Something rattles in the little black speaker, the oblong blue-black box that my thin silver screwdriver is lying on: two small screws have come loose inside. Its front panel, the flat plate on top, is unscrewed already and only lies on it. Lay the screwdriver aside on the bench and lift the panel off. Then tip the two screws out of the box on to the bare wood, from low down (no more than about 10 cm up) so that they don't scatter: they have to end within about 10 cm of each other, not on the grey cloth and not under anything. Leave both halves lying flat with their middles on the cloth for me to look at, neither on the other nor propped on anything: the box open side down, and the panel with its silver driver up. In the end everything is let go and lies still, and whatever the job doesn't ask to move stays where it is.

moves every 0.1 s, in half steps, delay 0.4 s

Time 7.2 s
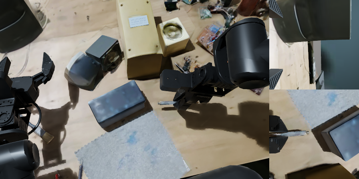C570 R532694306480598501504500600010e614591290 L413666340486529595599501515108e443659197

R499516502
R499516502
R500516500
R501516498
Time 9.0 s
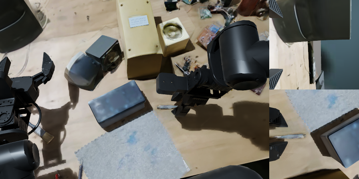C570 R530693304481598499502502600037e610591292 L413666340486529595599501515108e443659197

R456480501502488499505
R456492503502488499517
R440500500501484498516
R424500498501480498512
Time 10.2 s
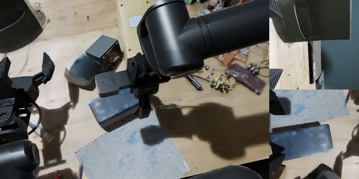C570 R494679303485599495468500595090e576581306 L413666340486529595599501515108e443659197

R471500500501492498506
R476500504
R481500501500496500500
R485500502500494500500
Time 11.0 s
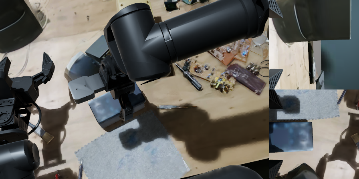C570 R481680302487599493456501590108e562580306 L413666340486529595599501515108e443659197

R497498503
hold
hold
hold
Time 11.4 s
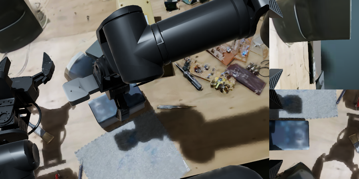C570 R478680302488599494454500589108e558579305 L413666340486529595599501515108e443659197

R499514502500498500492
R498528501500498500492
R502534499498500499494
R501528496
R501522498
R501518498
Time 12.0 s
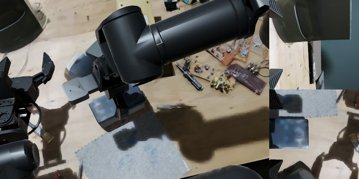C570 R478681303488599494453500588105e558580305 L413666340486529595599501515108e443659197

R501518498
R500518500
R501518498
R501514498
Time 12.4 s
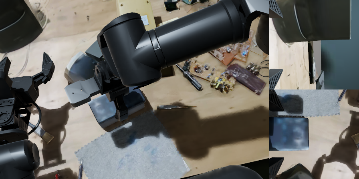C570 R478686302488599493453500588100e557583305 L413666340486529595599501515108e443659197

R499508498500500500460
R498502499500500500460e504512499
R500502500500500500460e504510499
R501502498500500500460
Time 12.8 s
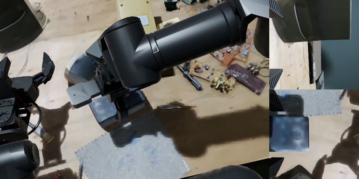C570 R478689303488599493453500588100e557584305 L413666340486529595599501515108e443659197

R501502496500500500460
R501502496500500500460
hold
hold
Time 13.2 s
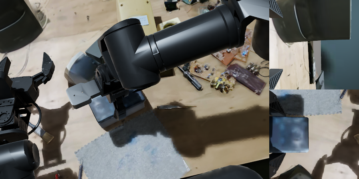C570 R477690303488599494453500588082e557586305 L413666340486529595599501515108e443659197

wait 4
R501470496 L517494484505508497500
R502440499498500501490 L531488469508516494500
R495418511 L534490459508520494500e466490443
R498422514500504515490 L539486455510522492500e459484437
R505428505495504526490 L545488448510524492500
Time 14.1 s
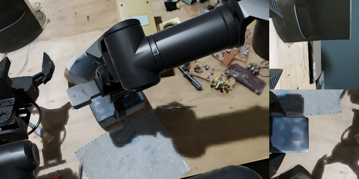C570 R478689302488599493453500588082e558585305 L413665340487528595599501513108e442659196

R509452506496504522490 L535494462508518494500
R509462506496504522490 L531490461507518496500
R509462498492504529490 L543484454510524492500e479484455
R511472505494504521490 L531492463508516494500e479484463
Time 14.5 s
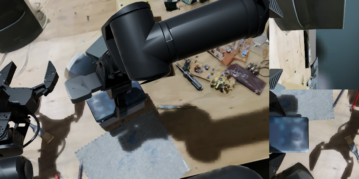C570 R479676301482598490454500589082e564580306 L422662332504521598600495498108e437657186

R511474505494504521490 L533496463508518494500
R509464498492504529490 L549488455510526492500
R513474506494504521490 L530494467505516495500
R512474501492504521490 L531492469508516494500
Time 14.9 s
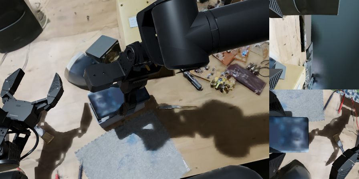C570 R481669300466593486457497590082e582581305 L430658324519513597598491482108e435655178

R511464499490504530490 L550482462513526491500
R513476506494504521490 L532496473506516493500
R514478504494504521490 L533494476506516493500
R511462497492504531490 L552484466511526490500
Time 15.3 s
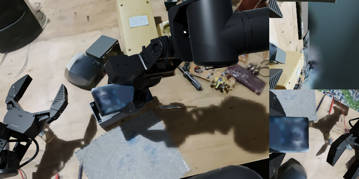C570 R483664299451585482459496591082e596583301 L438656317533506594594488468108e434653173

R515478504493506519490 L535494478508518494500
R514478502493504519490 L534492482508516494500
R511462497492504531490 L550482476513524491500
R522464502491508533490 L561480475513530489500
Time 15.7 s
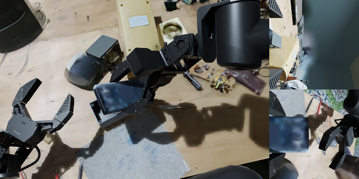C570 R484658298435573478462494592082e608586294 L447652310548496588587486452108e434653172

R523468498489506532490 L562480477513530489500
R521466497487504534490 L563478480515530490500
R523468500487506532490 L563478482513530489500
R523468500487506532490 L562478486513528489500
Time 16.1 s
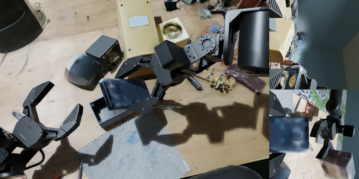C570 R487651298422558476467493594082e618589286 L456650305561487578577485437108e434653173

R521466497489506534490 L563478488515528490500
R521470499489506532490 L565478489516530488500
R521470497487506532490 L565478489514530487500
R521468497487506534490 L565478489513530489500e500504556
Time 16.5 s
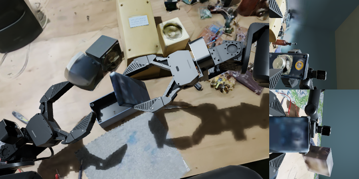C570 R491643297409534475471494596082e625592279 L469645300575475561560487421108e435655180

R522470496487506534490 L563476488515530490500e497502559
R519470493488504530490 L563480488515530492500
R516474494491502527490 L556482490513526491500
R511480497494502521490 L539486494508518494500
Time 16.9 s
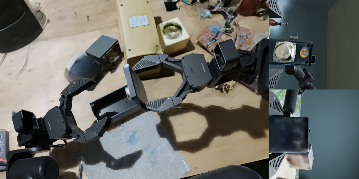C570 R495634296403508477477496597082e627596276 L483640297583462540540492409108e438658190

R505494497497502510490 L531494502503508497500e494496523
L529500506e488496515
L530504504
L522502504
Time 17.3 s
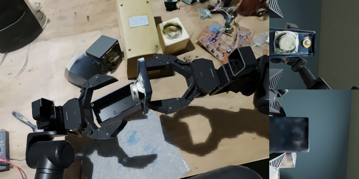C570 R499628295403485480480499598082e625600276 L494637294587454519521500402108e439658200

L517500505
L515500504e488496507
L515500504e483496508
L516504502
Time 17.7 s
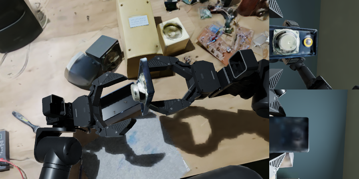C570 R499628295403483481481500598082e625602276 L500636295587453517519500402108e439658203

L516500502
L510500503
hold
hold
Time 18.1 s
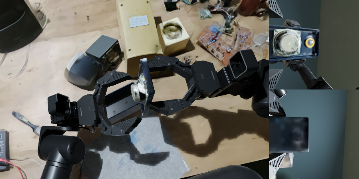C570 R499628295403483481481500598082e625602276 L503636295587453517519500402108e438658205

hold
L500500500500500500460
L500500500500500500460
L500500500500500500460
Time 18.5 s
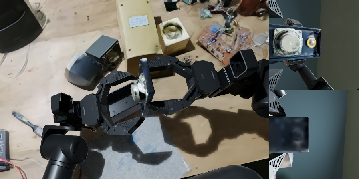C570 R499628295403483481481499598082e625602276 L505636296587453517519500402108e439658205

L500500500500500500460
L503500497500500500460
L503500497500500500460
L503500497500500500460
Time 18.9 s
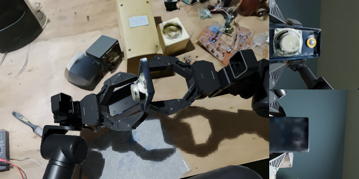C570 R499628295403483481481499598082e625602276 L504636296586453517519500402087e439658205

hold
hold
hold
hold
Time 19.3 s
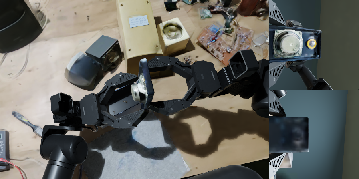C570 R499627294403483481481499598082e625602276 L504636296586453518520500402083e439658205

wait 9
R499502504498500499527
R501502504498500499526
R531508508501500498524 L492512475498500508490
R560516510503498497513 L479524455496498514490e451490452
R572524517502500494500 L473530445496498515490e445486442
R545520508 L485516465498500508490
R517526505504500486500 L495520464494498513490
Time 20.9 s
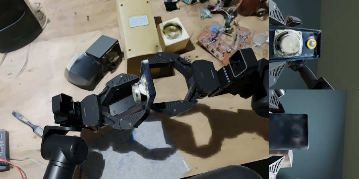C570 R500627295404482481480500598100e625601276 L505637295587454517519500402083e438658204

R503536503507496475500 L501530451492496523490
R504528507509496475500 L499532448492496523490
R496524507511496476500 L501530449494496523490
R486532505510494472500 L502536445493496527490
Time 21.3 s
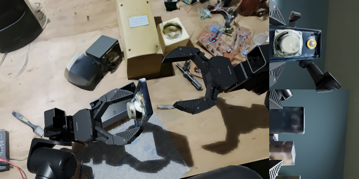C570 R510630298403486480480499598108e629598272 L502642286591463519520499402083e429655194

R488522505508494479500 L500528454492498521490
R486524505511494476500 L501530459492496523490
R482538504513494466500 L501540457490494530490
R477534508516494465500 L502546455489496534490
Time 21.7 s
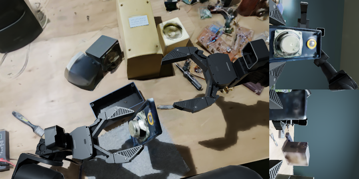C570 R509638300403506478478498597108e631594271 L502650275595481523523497403083e420650183

R477536508514494464500 L502544461489496534490
R474538505513492466500 L502544469489496534490
R472538503513492466500 L503542474489496534490
R470542502514492464500 L503542480491496535490
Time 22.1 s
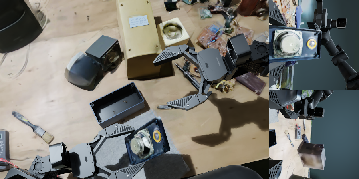C570 R506645302407528476474496596108e630592272 L503658266596503527527496404083e411641174

R469540500516492465500 L503542482491496535490
R465542499514492464500 L504542486489496534490
R466544497514492464500 L505540489489496534490
R464544496514492464500 L503538495491496535490
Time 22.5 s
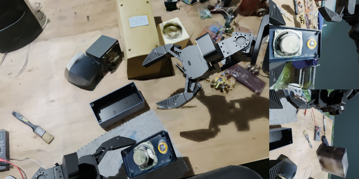C570 R501654304419553476469495595108e626590278 L503669260591530529532495405083e403633171

R462546496514490464500 L505538495491498533490
R460548495514490464500 L507536498491498533490
R460552495512492464500 L507538498491496533490
R460552493512494464500 L509538496491496533490
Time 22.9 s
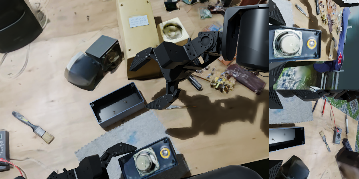C570 R495664304437575480464495593108e614589289 L503680257578556528536495407083e401632174

R464550495511494466500e377506533 L508540494492498531490
R477532494508494479500e421508516 L509520498497500520490
R485522496504496486500 L506522502499500510490
R493522502504498486500 L501530504
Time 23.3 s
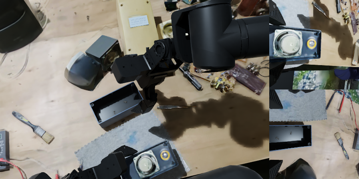C570 R487674304459590485458496591108e594588301 L503691255560576524541497409083e406639182

R492520498503498488500 L498534501499500504490
R494516500503498490500 L496528501498500506490
R496514501503500490500 L499522504
R498512499502500492500 L498518506499498504490
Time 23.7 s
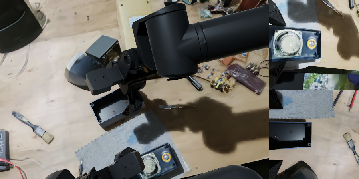C570 R482680304474596489455498589108e577588305 L504696255550584522542500409083e411645191

R498510499502498494500 L497516505
R500512500502498492500 L498514506
R499512502502500492500 L497516505501500502490
R498510499 L498516501
